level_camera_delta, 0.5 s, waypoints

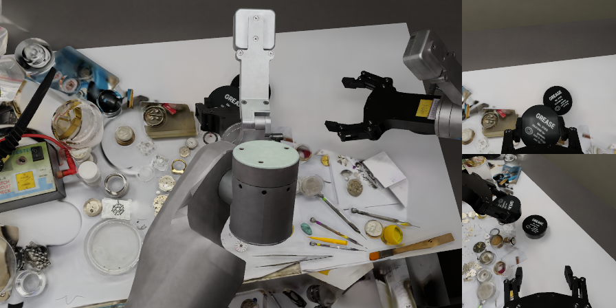R 241 622 257, -72 62 31, 40 0 92, 68. L 71 617 244, -3 77 64, 100 0 5, 57. Camera 702, 11 96 27, 99 -12 0

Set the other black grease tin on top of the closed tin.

R500500500500500500502 L532508541500502500459
